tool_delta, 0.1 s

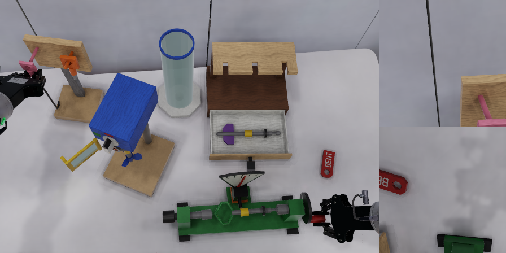R 266 841 157, -51 85 15, 6 20 -98, 15. L -313 711 417, 12 60 79, 99 0 -15, 14. Camera 914, 0 92 39, 100 0 0

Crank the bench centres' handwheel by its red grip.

R497499496500500500495 L500500500500500500486
